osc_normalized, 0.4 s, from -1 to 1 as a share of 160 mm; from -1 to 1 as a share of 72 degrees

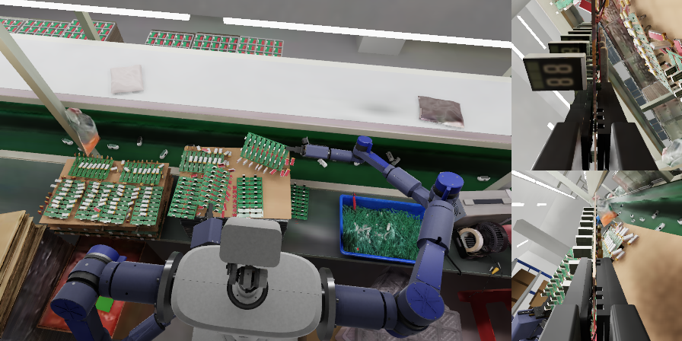R 602 -104 383, 6 100 -2, 57 -5 -82, 2. L 322 175 352, 100 4 6, 2 56 -83, 2. Camera -119 -12 1367, 52 3 -85, 10 -99 3

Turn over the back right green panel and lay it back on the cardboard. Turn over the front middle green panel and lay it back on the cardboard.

[0.190, -0.003, -0.401, 0.029, 0.414, -0.037, 1.00, -0.009, 0.012, -0.259, -0.409, 0.033, -0.003, 1.00]
